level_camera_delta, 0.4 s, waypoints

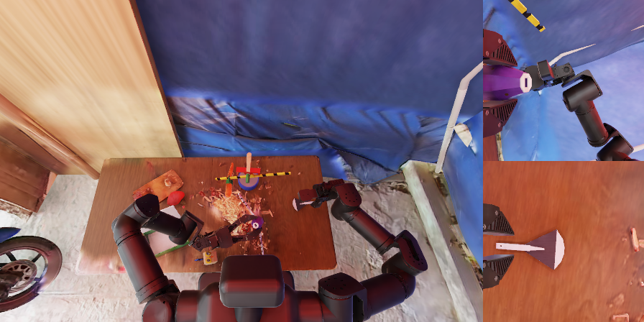R 336 1198 374, -5 100 5, -19 -6 98, 26. L 53 1036 227, 93 -6 36, 36 32 -88, 44. Camera 1268, -1 90 44, 100 1 0

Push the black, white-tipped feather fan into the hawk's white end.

R510507510495508494499 L500500500500500500456
